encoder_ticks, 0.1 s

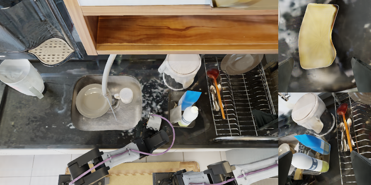R joints -75 105 122 -84 -74 -34, 235 -510 543, 96 14 -25, -1 -85 -53, 87. L joints -65 107 60 -11 -32 -40, 238 -111 207, 67 -19 -71, -27 -96 1, 86. Camera 35 -47 1291, 36 -1 -93, -2 -100 0
1190,3240,3433,1088,1205,1666,87,1314,3260,2732,1928,1685,1595,86

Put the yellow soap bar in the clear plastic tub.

1190,3240,3433,1088,1205,1666,87,1325,3276,2713,1938,1703,1604,45
